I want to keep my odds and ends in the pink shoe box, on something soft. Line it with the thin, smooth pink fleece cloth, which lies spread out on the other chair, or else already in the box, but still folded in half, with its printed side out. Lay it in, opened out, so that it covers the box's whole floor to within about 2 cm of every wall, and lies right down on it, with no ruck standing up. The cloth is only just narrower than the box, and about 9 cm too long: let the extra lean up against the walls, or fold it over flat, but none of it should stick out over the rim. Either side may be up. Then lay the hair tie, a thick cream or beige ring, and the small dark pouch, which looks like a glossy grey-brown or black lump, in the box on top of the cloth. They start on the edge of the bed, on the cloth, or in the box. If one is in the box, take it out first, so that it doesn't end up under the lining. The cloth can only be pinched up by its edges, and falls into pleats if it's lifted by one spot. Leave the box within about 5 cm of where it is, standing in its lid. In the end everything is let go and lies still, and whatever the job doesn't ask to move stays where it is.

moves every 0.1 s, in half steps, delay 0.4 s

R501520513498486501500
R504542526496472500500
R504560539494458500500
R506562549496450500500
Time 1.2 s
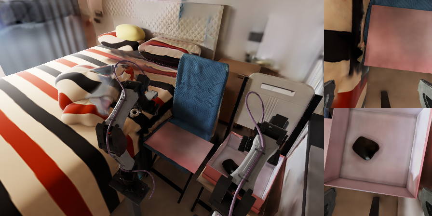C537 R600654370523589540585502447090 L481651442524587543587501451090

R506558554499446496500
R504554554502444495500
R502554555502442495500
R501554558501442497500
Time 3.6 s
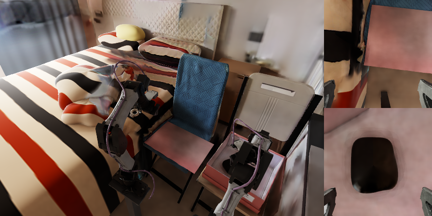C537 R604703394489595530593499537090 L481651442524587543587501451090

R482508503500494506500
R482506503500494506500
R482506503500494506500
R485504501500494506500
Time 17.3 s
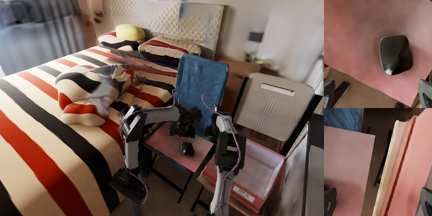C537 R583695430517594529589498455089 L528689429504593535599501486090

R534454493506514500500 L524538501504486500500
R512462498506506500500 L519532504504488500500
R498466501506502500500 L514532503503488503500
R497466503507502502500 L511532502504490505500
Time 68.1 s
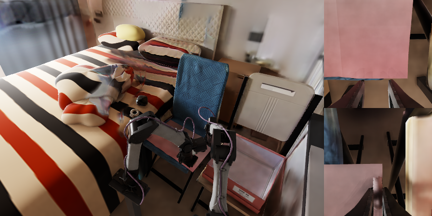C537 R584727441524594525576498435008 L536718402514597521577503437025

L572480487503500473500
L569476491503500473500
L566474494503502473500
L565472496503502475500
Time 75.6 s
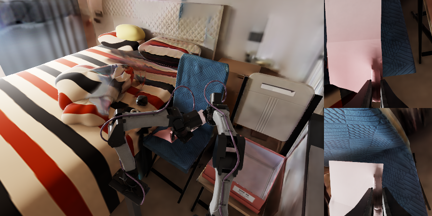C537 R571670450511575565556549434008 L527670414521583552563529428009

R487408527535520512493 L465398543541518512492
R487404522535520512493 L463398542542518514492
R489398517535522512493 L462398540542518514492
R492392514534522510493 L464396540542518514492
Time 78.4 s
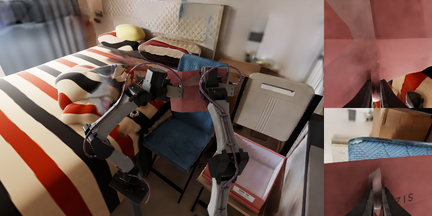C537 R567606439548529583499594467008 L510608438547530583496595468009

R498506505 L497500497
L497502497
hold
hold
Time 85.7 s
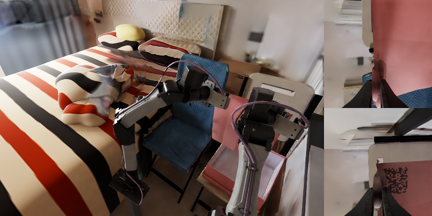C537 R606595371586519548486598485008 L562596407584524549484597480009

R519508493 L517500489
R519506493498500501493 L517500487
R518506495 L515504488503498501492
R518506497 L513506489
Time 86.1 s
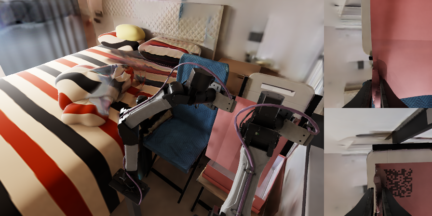C537 R610596365587520545485598485008 L568597402585524547484597481009

R518506497496502501493 L513504489503500501492
R519508495 L515502490
R515506499 L512502493
R511506502 L507502495
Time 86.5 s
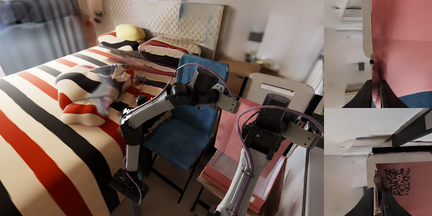C537 R612596363587520545485598485008 L570596400586523546484597482009

R508504505 L503502497
R508504505
R508504505
R508504505
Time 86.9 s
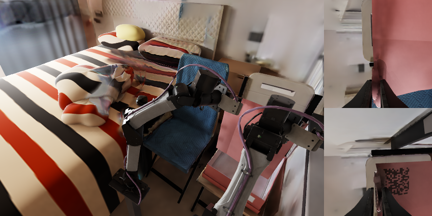C537 R614597361587521544484598485008 L572597399586523545483597482009

R508504505
R508504505
R508502503
hold
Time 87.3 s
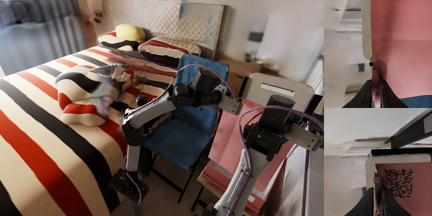C537 R614597361587521545485598484008 L572597399586523546484597482009

hold
hold
hold
hold
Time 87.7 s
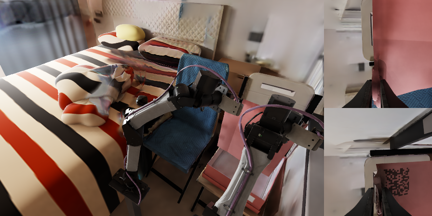C537 R615598362587522544484597483008 L572597399586523546483597482009

hold
hold
hold
hold
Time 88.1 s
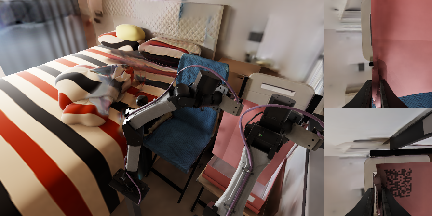C537 R615598362587522544484597483008 L572597399586523546483597482009

hold
hold
hold
hold
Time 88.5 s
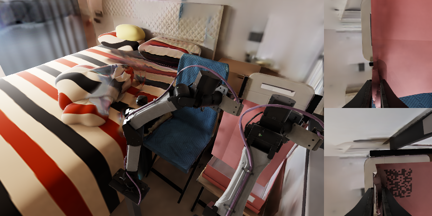C537 R615598362587522544484597483008 L572597399586523546483597482009

hold
hold
hold
hold
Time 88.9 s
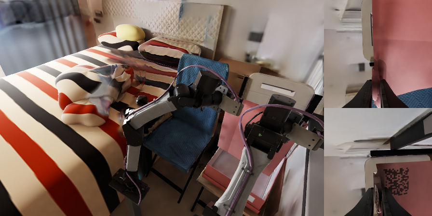C537 R615597362587522544484597484008 L573597399586523546483597482009

hold
hold
hold
hold
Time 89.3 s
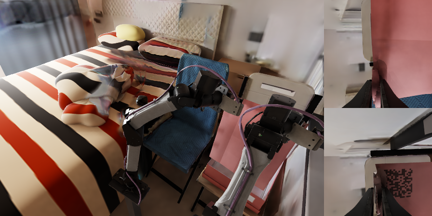C537 R615597362587522544484597484008 L573597399586523546483597482009

hold
hold
hold
hold
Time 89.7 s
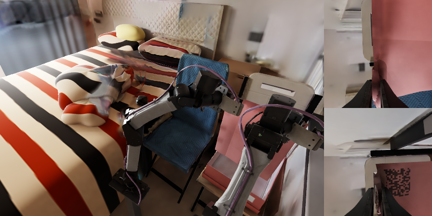C537 R615597362587522544484597484008 L573597399586523546483597482009

hold
hold
hold
hold
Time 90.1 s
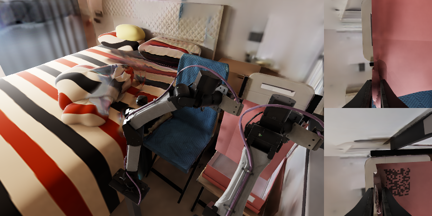C537 R615597362587522544484597484008 L573597399586523546483597483009

hold
hold
hold
hold
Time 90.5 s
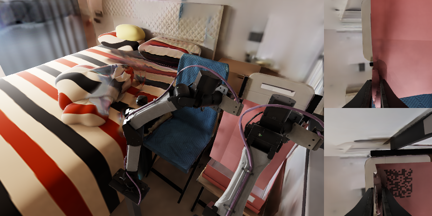C537 R615597362587522544484597484008 L573597399586523546483597483009

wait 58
R508500493 L508500493
R516500485497500499493 L518500485
R517506483 L521506483
R515512488 L522518490
R506524498 L513530499
R503534501 L508538503
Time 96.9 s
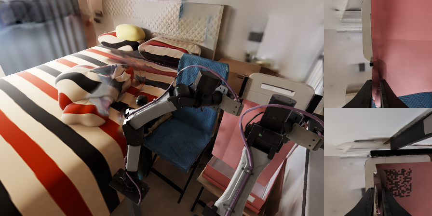C537 R616597361587522544484597484008 L573596398586523546484597483009

R499538503496496500493 L501538504496496501492
R497528503497496499493 L492520501493498498492
R494514502499498498493 L489510500492498497492
R494514500498498501493 L489508498491498499492
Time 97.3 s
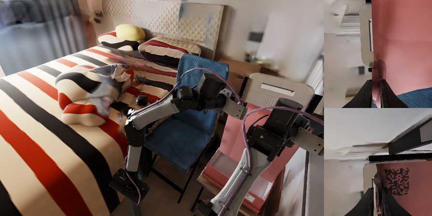C537 R618600358588523542483597483008 L576600396586524545481597483009

R496516500494498502493 L490510495489498500492
R496522500491498505493 L490514495488498502492
R493526498490498506493 L490520495490498506492
R493532498488498509493 L489522494488500509492
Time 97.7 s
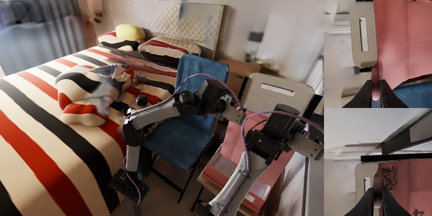C537 R618605358587525542481596481008 L577606396585527545479596482009

R495528498488498509493 L490520495490500508492
R495524498490498506493 L490512495493500505492
R496518500491498505493 L493508498494498502492
R496514501493498503493 L493504498
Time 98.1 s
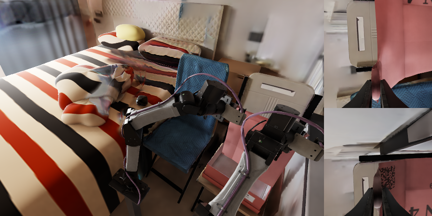C537 R618606358587527542480596480008 L576607396585529545479595478009

R496512501494498502493 L495504498
R496510501 L495504498
R498508501 L496502500
R500508500 L496500500
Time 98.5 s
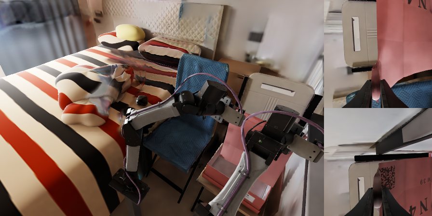C537 R617608358586530541478595477008 L576609395584532544476594476009

R500506500 L496498500
R500506500 L496498501
R500504500 L496496501
L496496501
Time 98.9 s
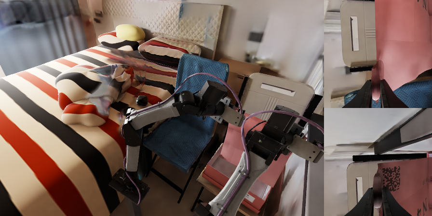C537 R617609357586531541478594476008 L575610395584533543476594474009

L498496501
L498496501
L498496501
L498496501
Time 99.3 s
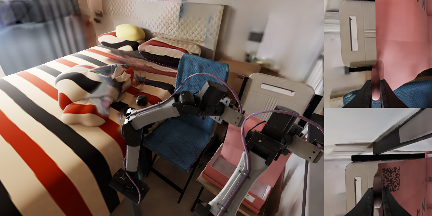C537 R617610357586532541477594475008 L575610395584534543476593474009

L498496501
hold
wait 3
R503480503504500499493 L501478502504498499492
R507462506507500495493 L501458502509498495492
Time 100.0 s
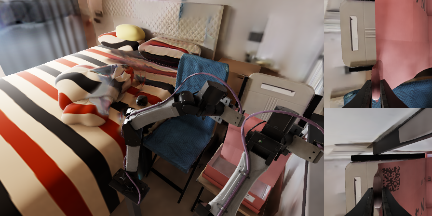C537 R617610357586532541477594475008 L575610395584534543476594474009

R513444512510496492493 L503444501510492494492
R518440514510492492493 L510452503513488495492
R526452524509486495493 L513462499511480496492
R534464532505480496493 L513474495510474498492
R534476538501476497493 L511488496507470502492
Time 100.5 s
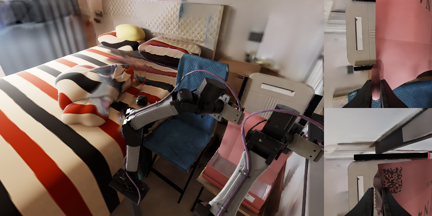C537 R617606358586529542479595476008 L574605394584531544478594475009

R527482537500474496493 L510498498505470502492
R520490535499476498493 L505508502501474502492
R509494524497480499493 L500512504500482500492
R505488518499486496493 L503508507499488498492
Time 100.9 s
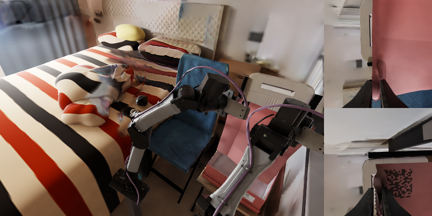C537 R621598360585523548484597482008 L574596392582525552484597479009

R503490507499492496493 L507506508499492498492
R505492502 L511508506499494498492
R506492500 L512508504
R506492500 L511508502
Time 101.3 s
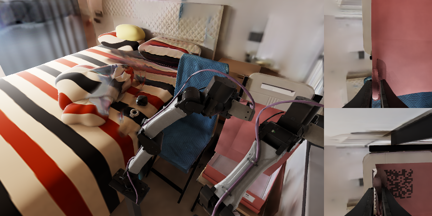C537 R624598364580524555484597480008 L574595391577524559485597480009

R506494500 L511508500
R504496500 L508504499
R502496499 L506502500
R500496500
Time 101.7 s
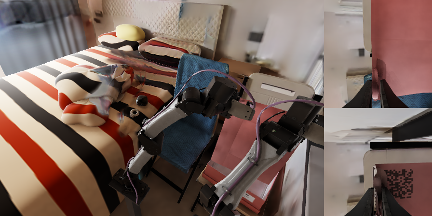C537 R624597365578524558486597480008 L574595392575523562487597480009

R499496498
hold
L503502497
hold
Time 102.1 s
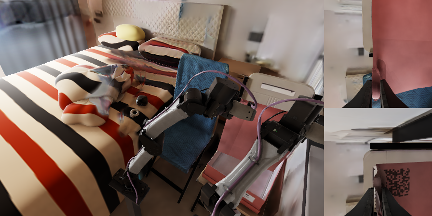C537 R625597365578524558486597479008 L575596392575523562487597479009

hold
hold
hold
hold
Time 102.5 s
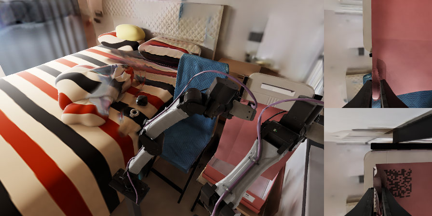C537 R625597365578523558487597479008 L575596392575523562488597479009

hold
hold
hold
hold
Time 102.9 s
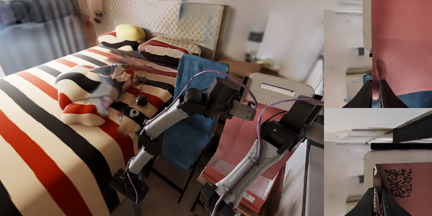C537 R625597365578523558487597479008 L575596392575523562488597479009

hold
hold
hold
hold
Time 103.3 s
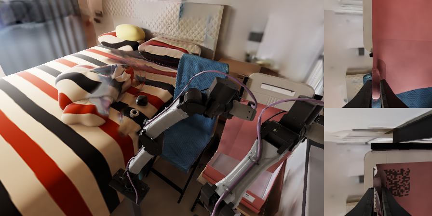C537 R625597365578523558487597479008 L575596392575523562488597479009

hold
hold
hold
hold
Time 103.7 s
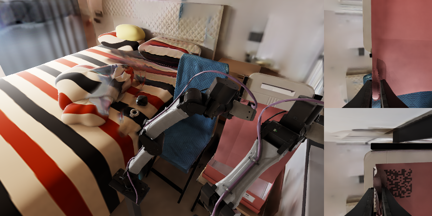C537 R625597365578523557487597479008 L575596392575523562487597480009

hold
hold
hold
hold
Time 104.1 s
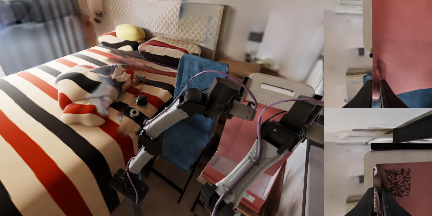C537 R625597365578523557487597479008 L575596392575523562487597480009

hold
hold
hold
hold
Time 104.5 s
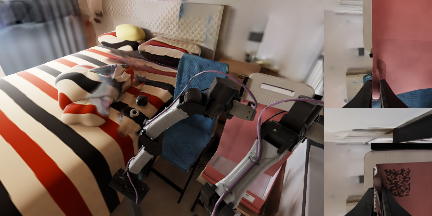C537 R625597365578523557487597479008 L575596392575523562487597480009

hold
hold
hold
hold
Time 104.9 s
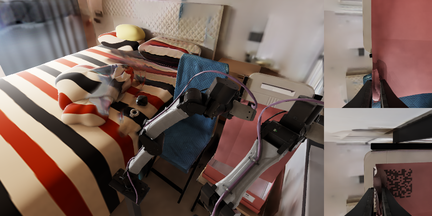C537 R625597365578523557486597479008 L575596392575523562487597480009

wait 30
R500510500504500499493 L502508499501498502492
R500510500 L500510500504500499492
R499520498506500498493 L500520500507500495492
R502524499 L492518501506502493492
R502518499507500495493 L475496501503502486492
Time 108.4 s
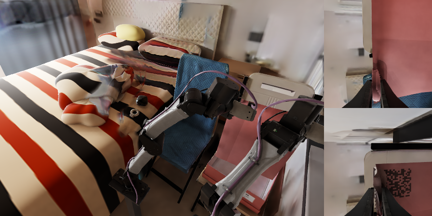C537 R625597365579523558487597479008 L575596392575523562487597480009

R496498495509502490493 L482478503502500482492
R493508494505502492493 L491496499499500487492
R495526491497506499493 L485510501496502495492
R493534488494510502493 L480512503491506499492
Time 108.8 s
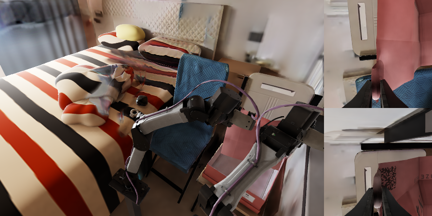C537 R625604365578527557483596477008 L577606391574526562482596481009

R495518487496510500493 L477500502491506499492
R489516483493512503493 L475496503489510500492
R488516481491514504493 L476498509490510502492
R486524482488516509493 L473502513489512504492
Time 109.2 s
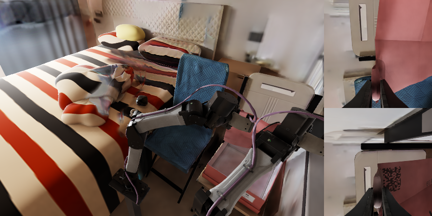C537 R623606364579524557485597479008 L577608391575524561485597481009

R488522481490514508493 L474498510491510504492
R488516479490514508493 L474496506493510505492
R488512479492514507493 L475492503493510505492
R486510480492514507493 L476492505493510505492
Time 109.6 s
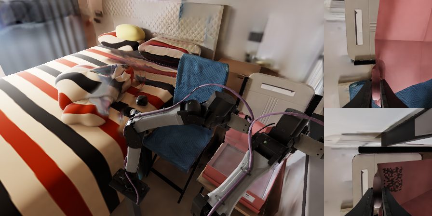C537 R621608362581526552484596477008 L577611390578528556483596477009

R486510480492514507493 L475488507491510504492
R485508478492514507493 L473484508493510503492
R490502480496512506493 L472480506494506500492
R496504484497510503493 L472480504
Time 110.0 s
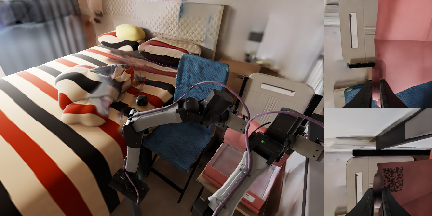C537 R619610360583530547481594473008 L576613390580532551478594475009

R498504490497508503493 L472478504
R498504494 L472478506
R499502496 L473478508
R500502496 L475476507
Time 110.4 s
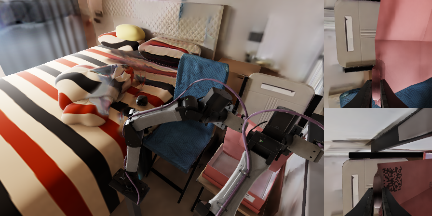C537 R618611358584533542478593471008 L576614391581535546475593473009

L483480506
R502506499 L493490503
R501508502
R503506501
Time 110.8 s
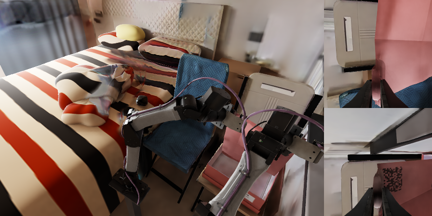C537 R617611357585534540477593471008 L575613391581536545474593472009

R500504500
R500504500
hold
hold
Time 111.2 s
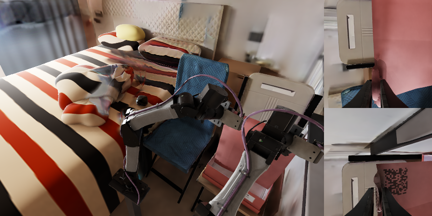C537 R617610357585534539476593472008 L573611391582535546475593472009

hold
hold
hold
R489514487495502504493 L496512491493502505492
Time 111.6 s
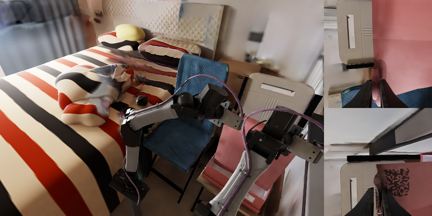C537 R617611357585535539476593471008 L573611391582535546475593472009

R475526475488504509493 L489524483487504511492
R465538464483506513493 L481536473482506515492
R462544457482506515493 L474540467481508518492
R474536465486506514493 L480532471484506515492
R477536468488506513493 L478530470486506514492
R479534474487506511493 L477524468487506511492
R478532472489506511493 L474522467489506511492
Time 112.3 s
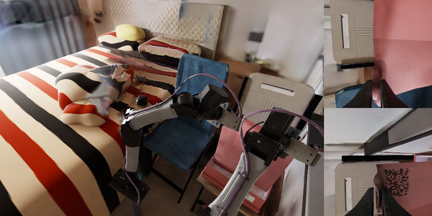C537 R614613354585539537473590467008 L571614391580541544472590467009

R482526475492504507493 L478518470492506507492
R485524478492504507493 L481520473493506509492
R489526483492502507493 L484522474495504508492
R492528484493504509493 L487524477495504508492
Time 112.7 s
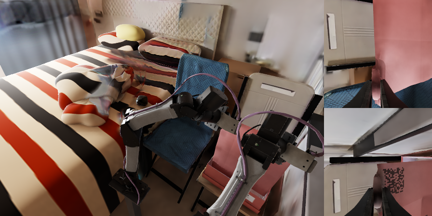C537 R610618350583545532467587462008 L569618388578548540467586462009

R490528485493502509493 L484524476495504508492
R490528485493502509493 L484522476495504508492
R490528485492502507493 L484520476495504508492
R494526490494502507493 L488516479497504508492
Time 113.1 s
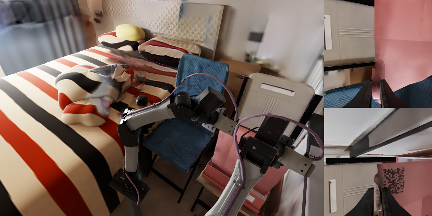C537 R608619347583547531466585461008 L567619386578550537465584459009

R498522494494502507493 L492514484498504507492
R500516496495502504493 L494512485498504507492
R500514496 L494512485500504506492
R500512496 L495510487500504506492
